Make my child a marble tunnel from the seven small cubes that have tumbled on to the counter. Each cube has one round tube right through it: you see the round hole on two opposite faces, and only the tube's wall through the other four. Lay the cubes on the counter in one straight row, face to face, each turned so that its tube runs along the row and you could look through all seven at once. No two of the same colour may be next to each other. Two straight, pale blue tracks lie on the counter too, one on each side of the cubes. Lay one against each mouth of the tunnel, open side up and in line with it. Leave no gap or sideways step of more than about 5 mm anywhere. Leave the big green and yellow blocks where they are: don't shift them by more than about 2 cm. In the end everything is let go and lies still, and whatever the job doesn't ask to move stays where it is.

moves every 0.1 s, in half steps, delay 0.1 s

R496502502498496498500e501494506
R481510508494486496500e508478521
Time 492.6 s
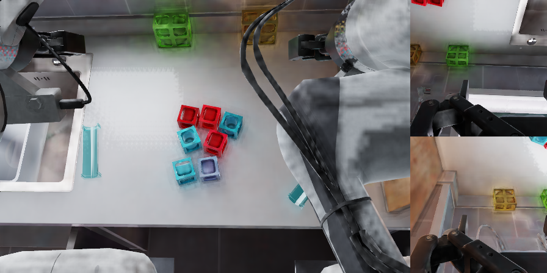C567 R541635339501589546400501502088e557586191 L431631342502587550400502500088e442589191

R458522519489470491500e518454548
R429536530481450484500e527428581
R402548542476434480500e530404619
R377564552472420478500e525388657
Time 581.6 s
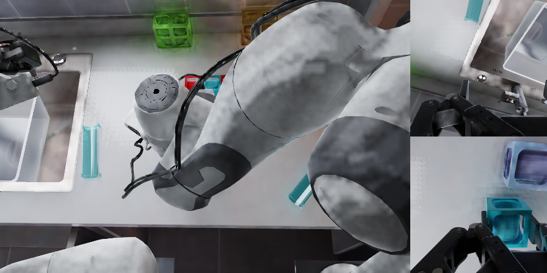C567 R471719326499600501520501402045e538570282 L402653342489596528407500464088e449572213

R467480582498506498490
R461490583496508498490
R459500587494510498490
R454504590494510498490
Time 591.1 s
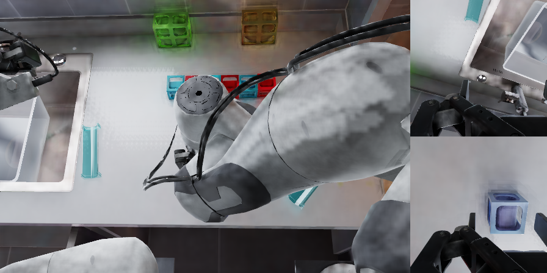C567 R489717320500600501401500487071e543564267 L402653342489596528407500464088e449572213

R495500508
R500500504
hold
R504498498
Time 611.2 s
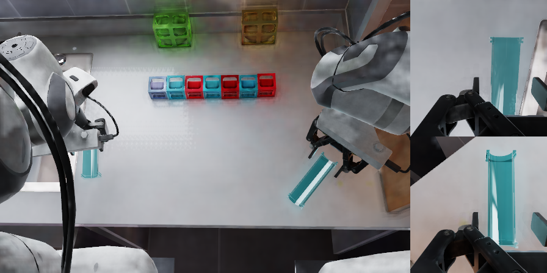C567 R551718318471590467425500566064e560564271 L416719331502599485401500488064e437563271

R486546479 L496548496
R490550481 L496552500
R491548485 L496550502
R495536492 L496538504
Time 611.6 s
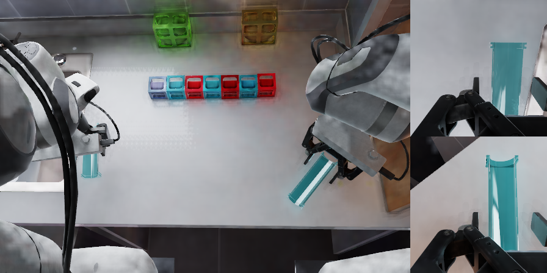C567 R549723315470589466425500566064e559564274 L416724330503599484401501488064e436565276

R498524496 L498524506
R500516500 L497514510
R500510502 L499508510
R500508502 L499506510
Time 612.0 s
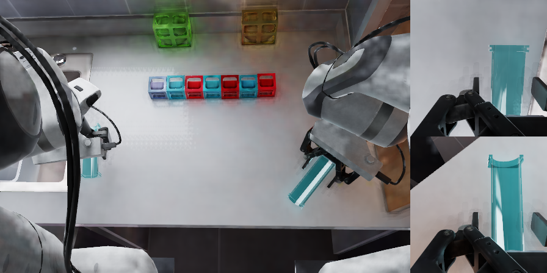C567 R549725315470589466425500566064e559565276 L416726329502598483401500488064e436566279

R500508502 L499508508
R500508500502500496460 L499508506504502500460
R500506498502500498460 L502506502502502500460
R502504496500500498460 L502504500502500500460
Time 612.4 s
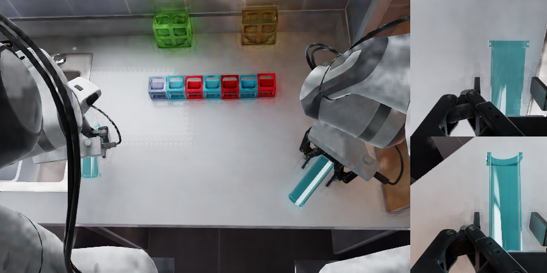C567 R548726315471590467425500566052e558565276 L416727331502599485401500489052e436566280

R504502498500500498460 L500502498500500500460
R504500500500500500460 L500500498500500500460
R504500500500500500463 L500500498500500500463
R504500500500500500463 L500500498500500500463
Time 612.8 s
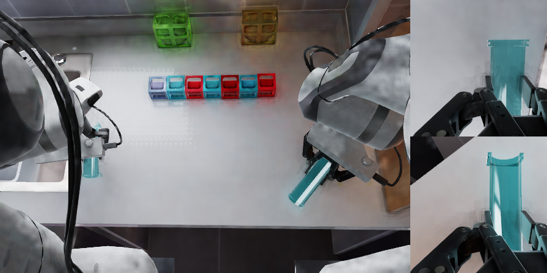C567 R548726315472590467424500566037e558565277 L416727331502599485401500489038e436566280

R504500500500500500463 L500500498500500500463
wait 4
R504482504500502500490 L500476502500494500490
R503462508500504500490 L501454506500490500490
R505454531500514500490 L508446525500474500490
R506446551500522500490 L513442541500460500490
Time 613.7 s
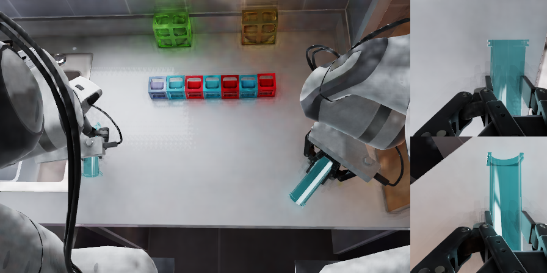C567 R549725316471590468426500567037e559565276 L416725332502599485401500486038e436566279

R508450575498532500490 L517452556500450500490
R508456591496538500490 L521464562498444500490
R509468601496544502490 L525476562496442498490
R509478605494546503490 L525484562496440498490
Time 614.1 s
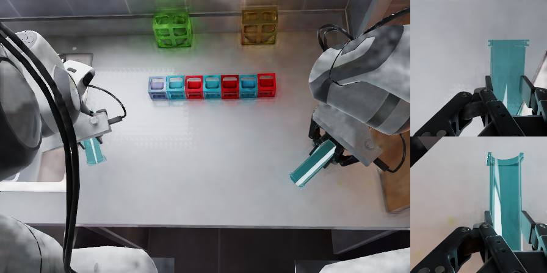C567 R551719327467591475437498578037e559565274 L418720340505599488407501462038e437565277

R508488575494536503490 L520492548494456499490
R510496575492536503490 L518498548494456499490
R509498581492538503490 L520498552494452499490
R504496567492530503490 L516498544494462499490
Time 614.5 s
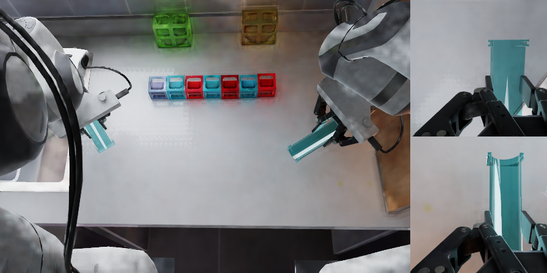C567 R552718338463591482452498588037e560566278 L420719346508599490418501442038e437566280

R507496579492532503490 L518496550494460499490
R513496587494538503490 L519496556494454498490
R512496573494532503490 L516496546496462498490
R517496582494534503490 L518496550496458498490
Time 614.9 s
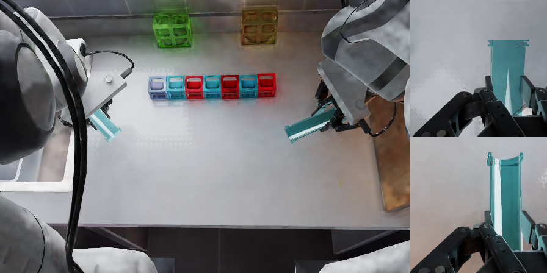C567 R552718348460591487466499594037e560568282 L422719353511599492431501428038e438567284

R522496590496536504490 L520496554494452499490
R526496601496540504490 L523494564494446499490
R529498603498540504490 L524494570494442499490
R500500500500500500490 L500500500500500500490
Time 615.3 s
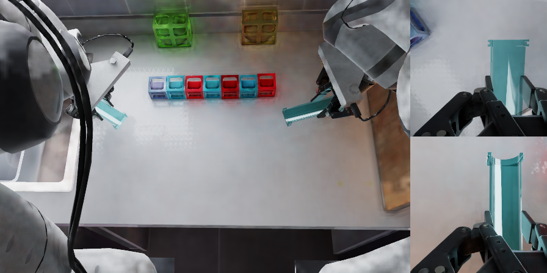C567 R552718355459591491477499597037e560569285 L425719360512599494450501414038e439568286

R500500500500500500490 L500500500500500500490
R500502480500492500490 L495498490
R501498486 L494494499
R501496492 L494492501
